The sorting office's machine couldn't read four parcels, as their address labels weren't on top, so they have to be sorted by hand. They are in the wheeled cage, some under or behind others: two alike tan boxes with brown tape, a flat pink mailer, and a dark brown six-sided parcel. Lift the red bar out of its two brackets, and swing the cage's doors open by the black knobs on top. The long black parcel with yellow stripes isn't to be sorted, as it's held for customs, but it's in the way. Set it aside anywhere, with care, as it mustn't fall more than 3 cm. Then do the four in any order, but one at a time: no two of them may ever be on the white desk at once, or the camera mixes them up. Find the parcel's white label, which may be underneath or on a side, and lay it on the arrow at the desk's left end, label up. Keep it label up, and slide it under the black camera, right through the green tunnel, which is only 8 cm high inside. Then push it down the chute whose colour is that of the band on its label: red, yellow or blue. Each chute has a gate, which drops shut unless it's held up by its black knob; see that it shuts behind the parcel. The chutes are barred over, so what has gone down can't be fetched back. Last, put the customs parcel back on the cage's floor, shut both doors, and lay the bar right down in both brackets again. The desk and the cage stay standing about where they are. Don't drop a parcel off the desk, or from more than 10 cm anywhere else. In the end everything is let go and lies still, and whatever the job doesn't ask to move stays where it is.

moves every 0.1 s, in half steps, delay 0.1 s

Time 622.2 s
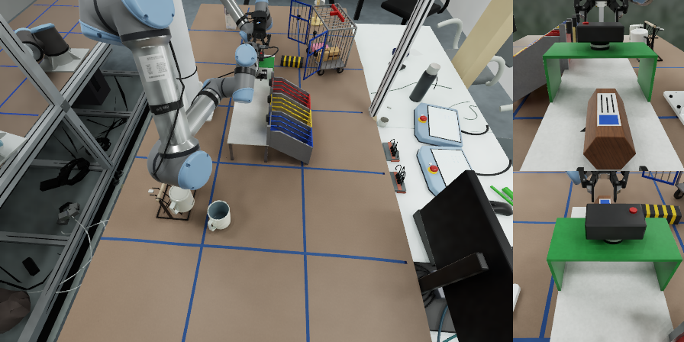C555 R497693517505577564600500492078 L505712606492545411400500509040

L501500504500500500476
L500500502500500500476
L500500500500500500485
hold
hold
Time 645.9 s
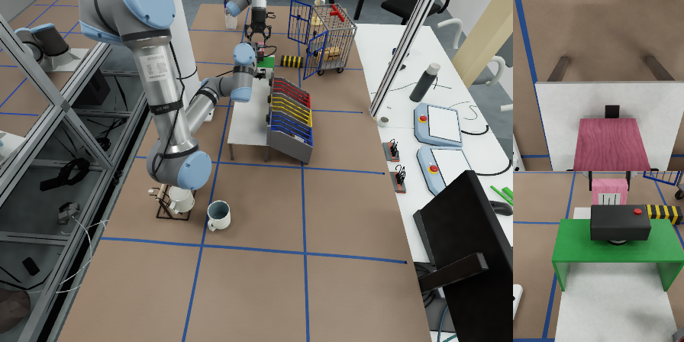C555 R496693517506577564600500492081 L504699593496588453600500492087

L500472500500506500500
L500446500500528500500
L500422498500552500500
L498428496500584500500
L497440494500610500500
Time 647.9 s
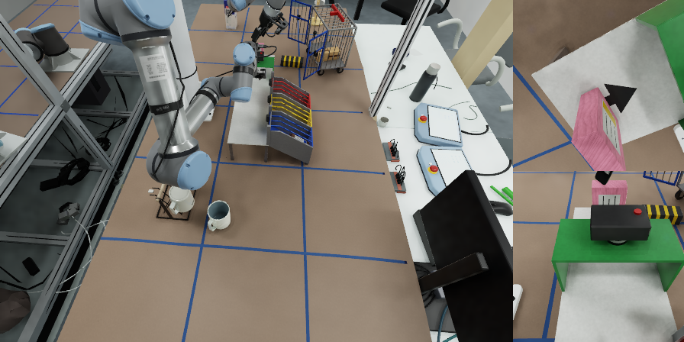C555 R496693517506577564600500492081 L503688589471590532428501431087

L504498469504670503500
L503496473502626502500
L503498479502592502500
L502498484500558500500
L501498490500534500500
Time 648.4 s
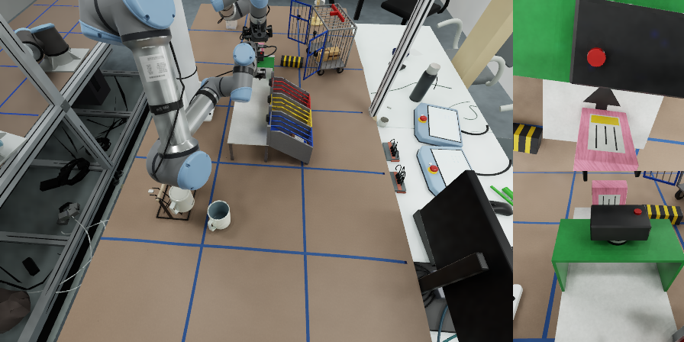C555 R496693517506577564600500492081 L503688586500589546400500500087

L501498494500518500500
L499498496500510500500
hold
hold
hold
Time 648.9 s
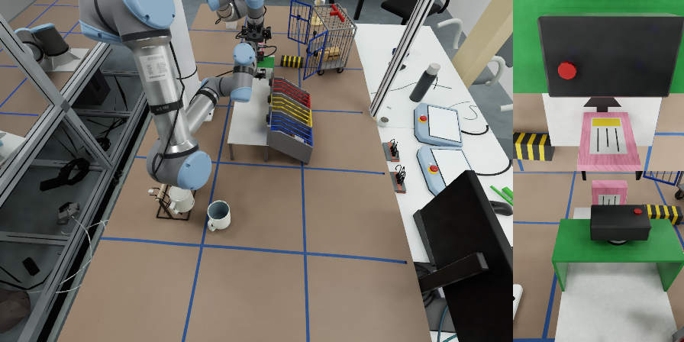C555 R496693517506577564600500492081 L503688585503589546400500508087

hold
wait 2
L501514508
L502530516
L504554532
L504574544
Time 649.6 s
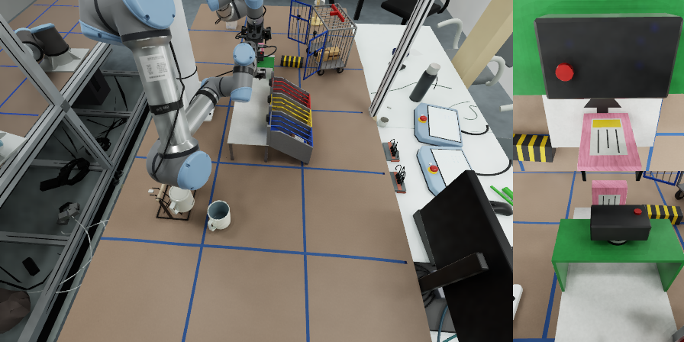C555 R496693517506577564600500492081 L504689586504589545400500509087

L504574544
L503568542
L502550530500500500460
L501532520500500500460
L502518512500500500460
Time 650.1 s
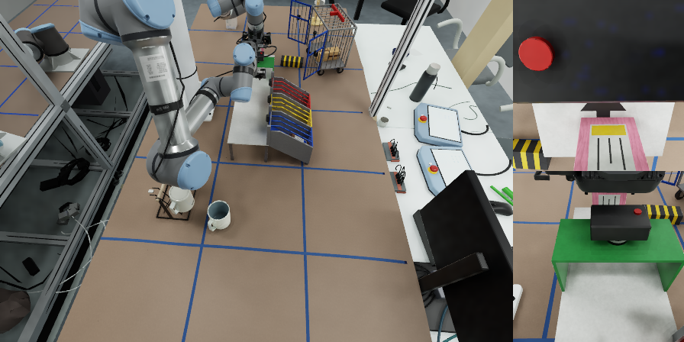C555 R496693517506577564600500492081 L504699591504589545400500509087

L501510508
L501506504502500500460
L501504504502500500460
L501490504502500500460
L501474506502500500460
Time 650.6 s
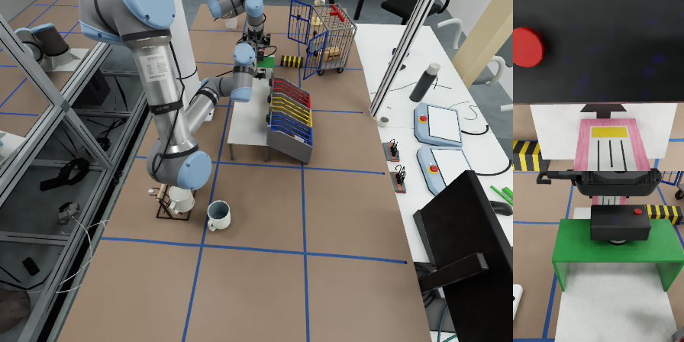C555 R496693517506577564600500492081 L504699591504589545400500509071

L501458506484500502490
L501442504464500503490
L501460504436498506490
L501482506412498507490
L501500506400500509490
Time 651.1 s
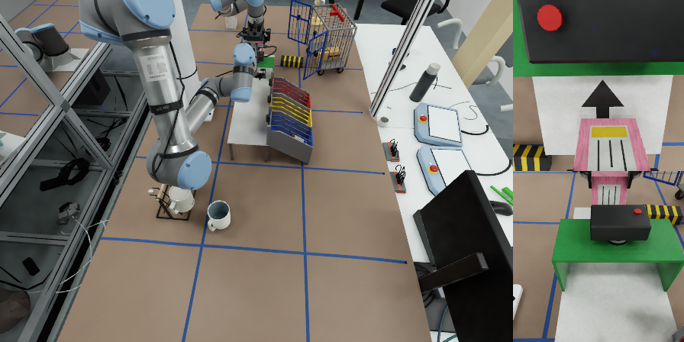C555 R496693517506577564600500492081 L504694592502596529400500509071

L499508506396500509490
L497508506398500509490
L495508509400500509490
L495508511404500508490
L496512513406500508490
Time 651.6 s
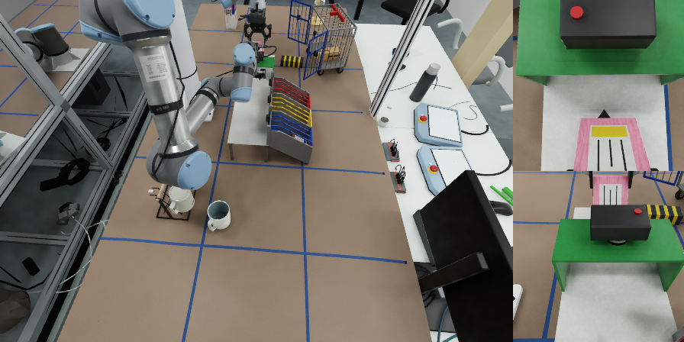C555 R496693517506577564600500492081 L504696591498597477400500508071

L496514515404500508490
L494516517402500508490
L495516521400502509490
L493516523398502509490
L493522525401502511490
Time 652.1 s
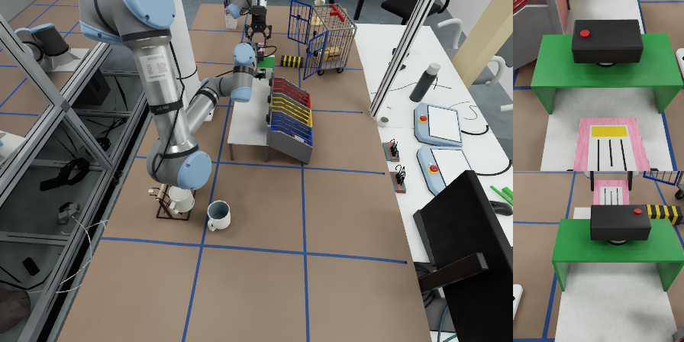C555 R496693517506577564600500492081 L505698590496580440400501508071

L491526527403502510490
L491544527418502508490
L491560523435502508490
L491562521454502506490
L492560517472500506490
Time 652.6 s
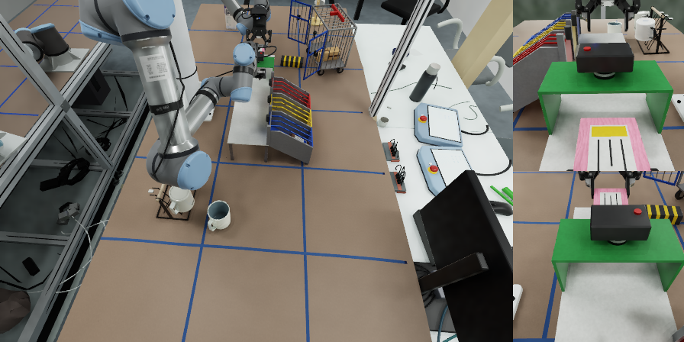C555 R496693517506577564600500492081 L505704592493551414400501508071

L495542511486500504490
L497528506494500503490
L499516504
L501510504
L501506504
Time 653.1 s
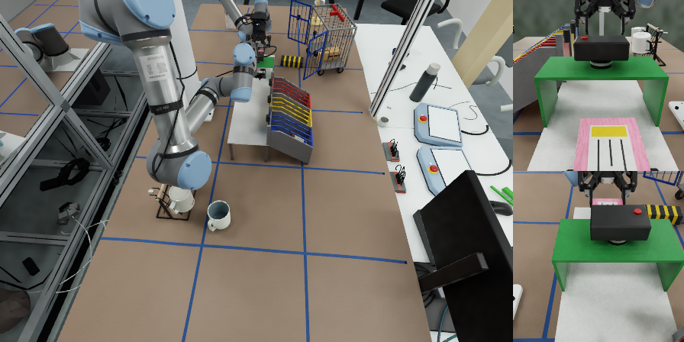C555 R496693517506577564600500492081 L504709593492546411400500508071

L501504504
hold
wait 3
L500506500
L500512502
L500516502498500498490
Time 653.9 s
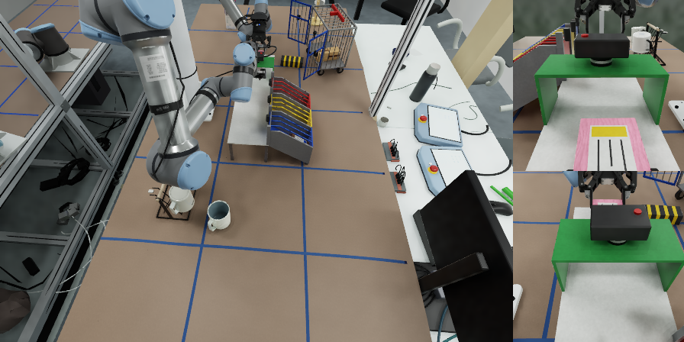C555 R496693517506577564600500492081 L504709594492546411400499508071

L500520502
L502514500498500498517
L502510500498500498517
L502504498500500498517
L500502498500500500517
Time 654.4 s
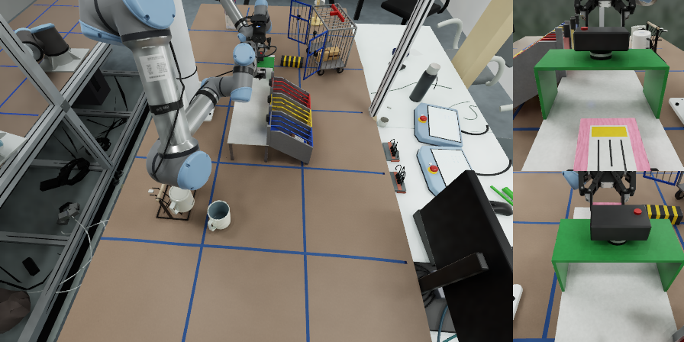C555 R496693517506577564600500492081 L504712594493545411400500508072

L501500510500500500515
L503500524
L504500548
L507498572
L507498572
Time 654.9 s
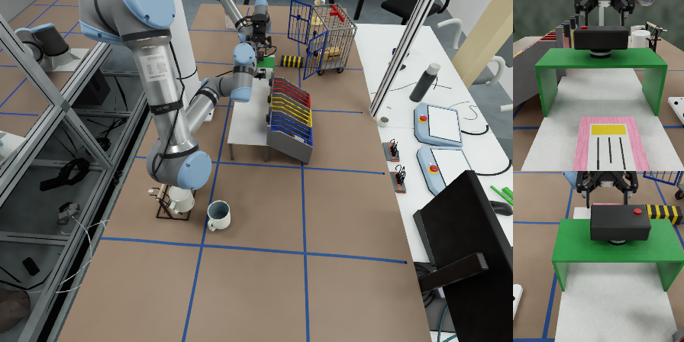C555 R496693517506577564600500492081 L504712597492545411400500508087

L506498566
L504500546502500500460
L504500530502500500460
L502500518500500500460
L501500510
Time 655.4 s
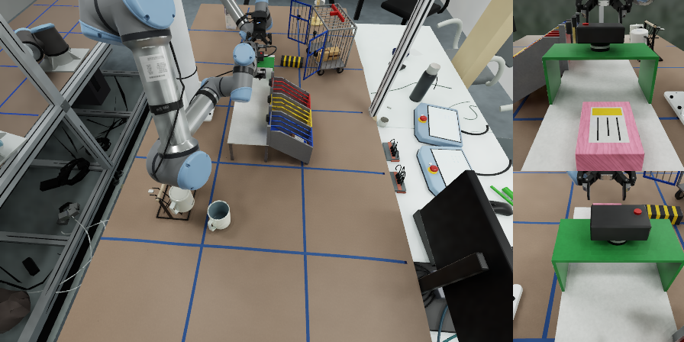C555 R496693517506577564600500492081 L505712605492545411400500509075

L501500506500498500460
L502500504500498500460
L502500502500498500469
L502498500500500500469
L500498498500500500478
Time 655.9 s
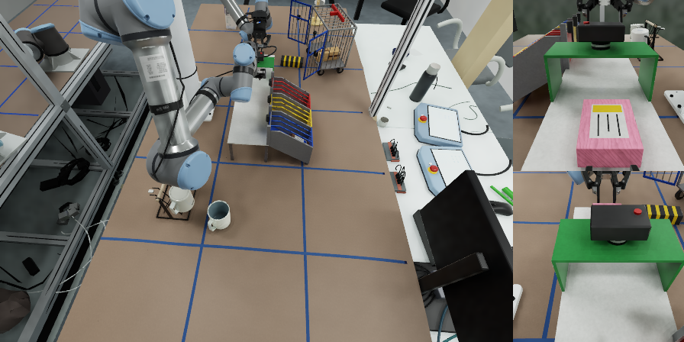C555 R496693517506577564600500492081 L505712606493545411400500508024

L500498498500500500492
hold
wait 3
L499502490
L497504478
L497504460
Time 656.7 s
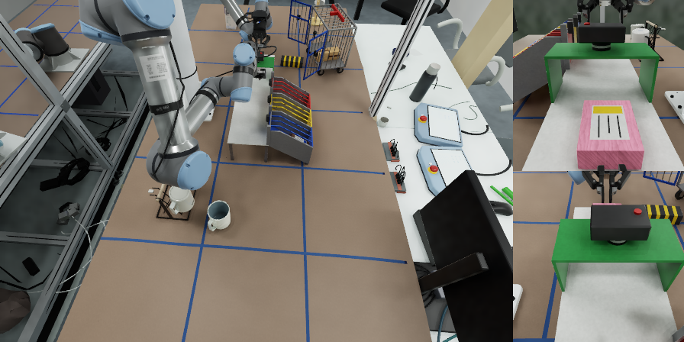C555 R496693517506577564600500492081 L505712605493546411400500508016

L495504442
L492502418
L489502401
L487500383
L488500373
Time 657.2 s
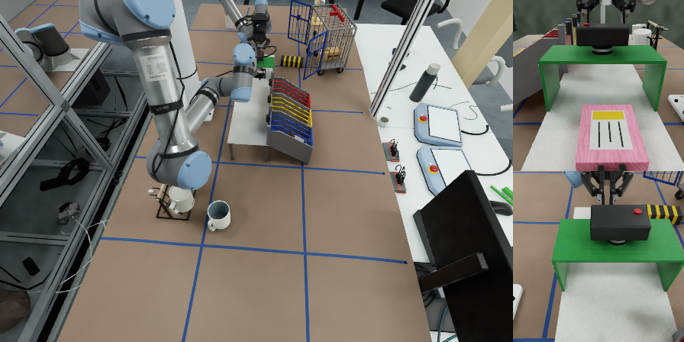C555 R496693517506577564600500492081 L504712595493546411400500508016

L487500367
L486500363
L484500363
L484500361
L485500369
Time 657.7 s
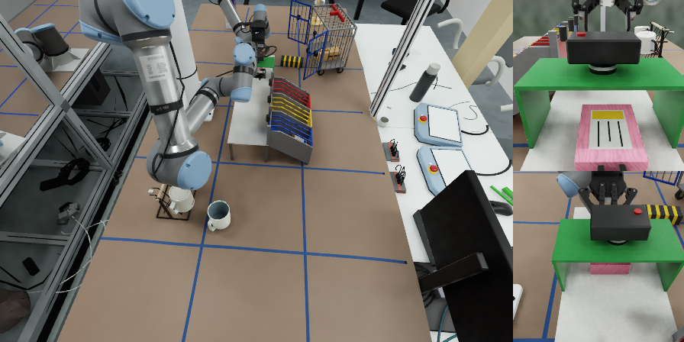C555 R496693517506577564600500492081 L502712575493546411400500508016

L486500375
L489498395
L491498410
L492500439
L495502460
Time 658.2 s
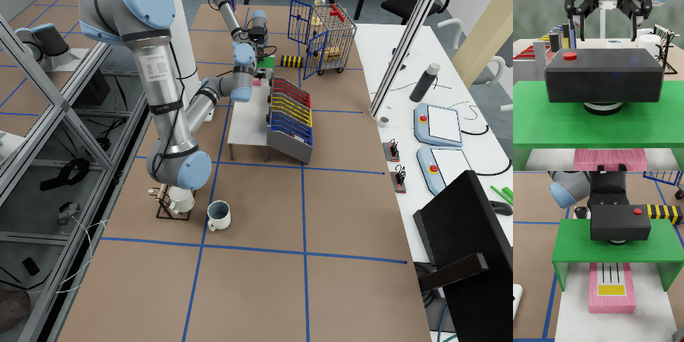C555 R496693517506577564600500492081 L501712559493545411400500508016

L497502478
L496502488
L497502494
L498502496
hold
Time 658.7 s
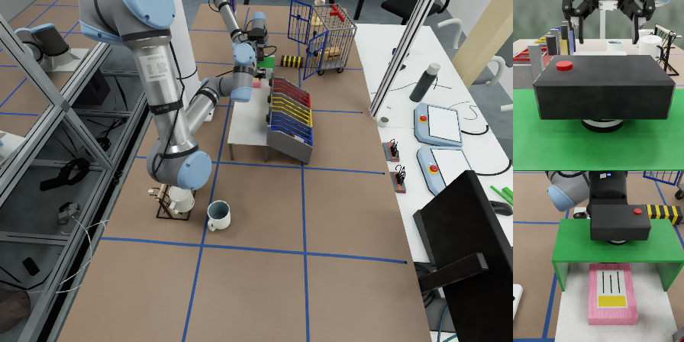C555 R496693517506577564600500492081 L500712556493545411400500508016

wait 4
R501510508502500500500 L502496516
R502522518504500499500 L504492532
R507550541508498501507 L506486564
R510574565514498500507 L509478590
R512588577514498500507 L513462605502500500500
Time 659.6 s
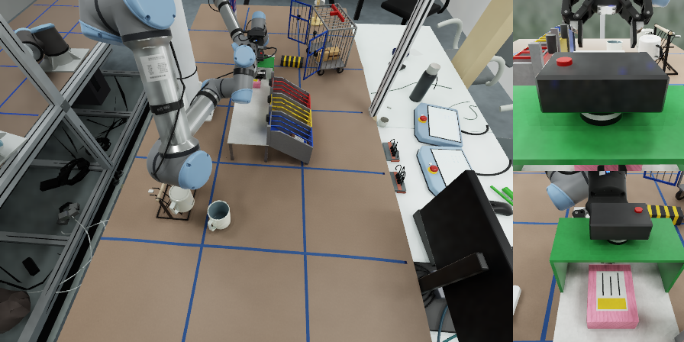C555 R496696520505576565600500492081 L501712560493546411400500508016

R513592583516500498506 L516450611504502499500
R510586581512500498500 L522416592512504498500
R508576578508500499500 L529386571518506498500
R506560566 L534362548524508497500
R503548556 L538346531528510496500
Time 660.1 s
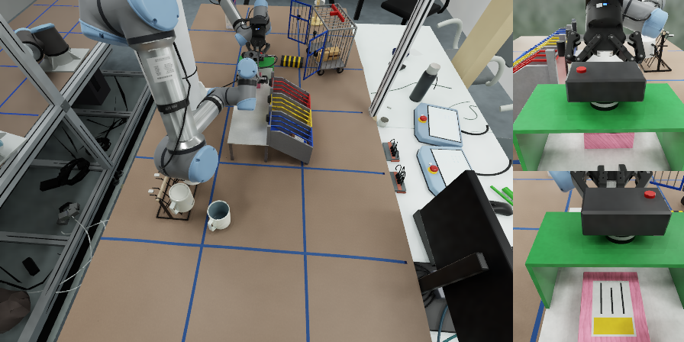C555 R498709532506571570600500492088 L504701574492550414400500510016

R503530538502500500460 L542338515530512496500
R501518524502500500460 L544334500532512496500
R500508514500500500460 L551346469531516494500
R499502506 L555358443531518494500
R499500504500500500460 L557390408530520494500
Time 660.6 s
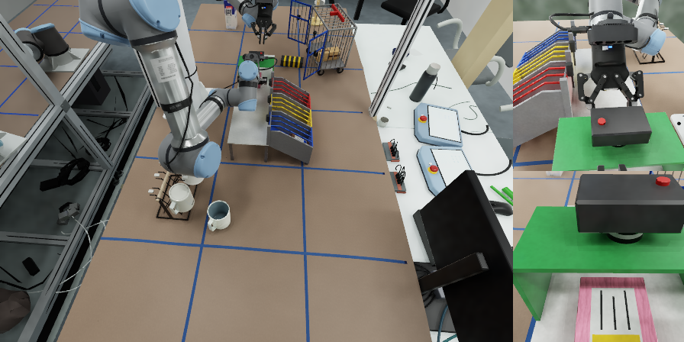C555 R498713536506571570600500492071 L511678573488564424401500516016

R500500502500500500460 L559416382528522494500
R499492494500500500460 L555444362524522495500
R498486486500500500460 L551466348520522495500
R493484459500510500490 L544486341516520496506
R489484431500518500490 L535500334514518496506
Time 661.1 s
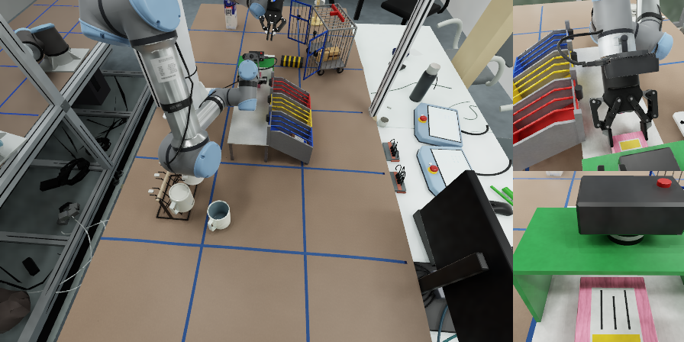C555 R498712536506571570600500492071 L520668554482574435404500527016

R487484399500544500490 L521514330510514499512
R482486377500566500490 L510524329508510499512
R481484367502596500490 L502534330504506499517
R482484361502620500490 L495540331502504500516
R484482361502636500490 L491546332502502500517
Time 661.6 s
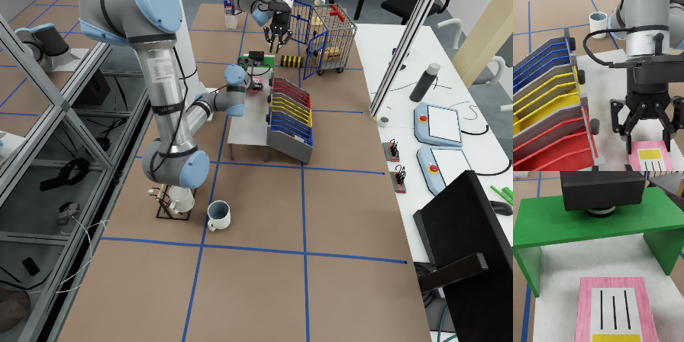C555 R495711520527571564592500461071 L522672529478576439406500533028

R486480359502646498490 L486548330500500500516
R487480354502650498490 L484548331500500500510
R489480350501650496490 L484548331500500500507
R493484352501638496490 L486544343
R496488357501624494490 L485542355
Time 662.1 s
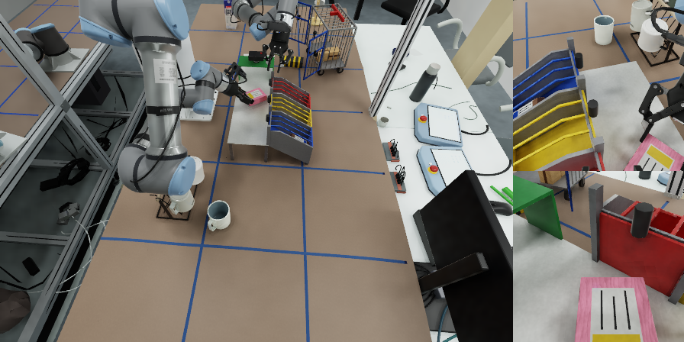C555 R494710498564573526538500407071 L521679503478577440406500533045

R499496381501598494490 L489534380
R500504405499576494490 L490528405
R500510437499548496490 L494518434
R501518462500530498490 L495510460
R501516480500516498490 L497504478
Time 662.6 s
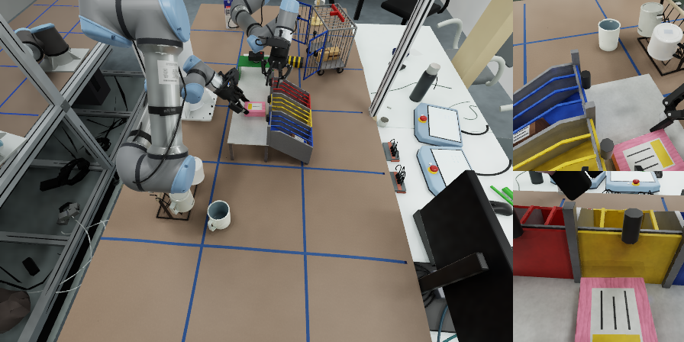C555 R493711483570571496495499400071 L519684488478577440406500533045

R501512490502508500490 L498500488
R501508494 L499498494
R502504498
hold
hold
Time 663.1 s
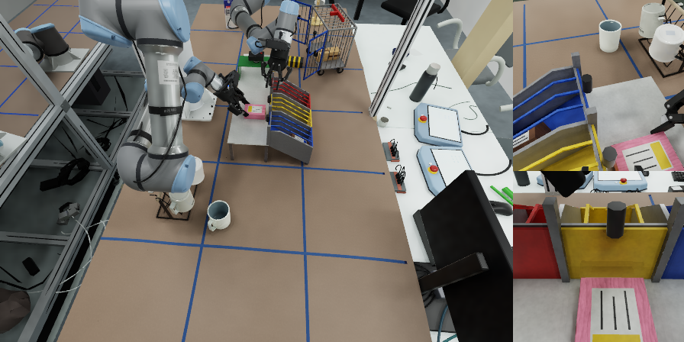C555 R493712482570571494492500400071 L519684487478577440406500533045

hold
hold
hold
hold
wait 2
R498500500498500500517 L497510492
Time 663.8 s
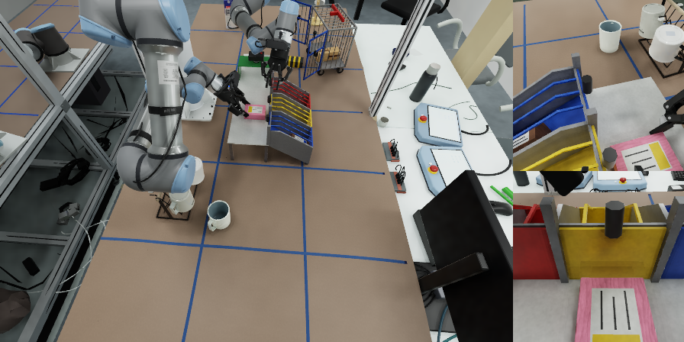C555 R494712482570571494492500400071 L519684487478577440406500533045

R498498500498500500517 L494520483
R498498500498500500517 L488536469
R498498502500500500517 L484550456
R488498504500500500515 L484548456
R478500505 L487544459
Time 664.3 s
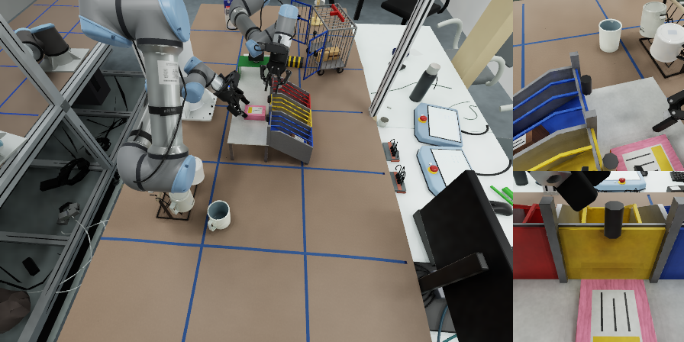C555 R493712482570571494492499400087 L518688483478577440406500534045

R460500505 L490532471500500500460
R446500507 L494520483500500500460
R446500505 L497510490500500500460
R452502504 L498506496
R466502502500498500460 L500502498500500500467
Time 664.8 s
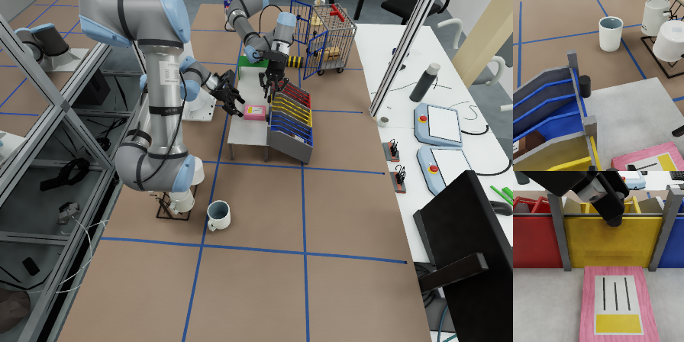C555 R487712483570571494492500400087 L517692480478577440406500534018

R480502501500498500460 L500500500500500500482
R488500500500500500460 L500486500500500500482
R494500499 L500472502500500500482
R508502497500500500460 L500450502
R522504495500500498460 L500428502
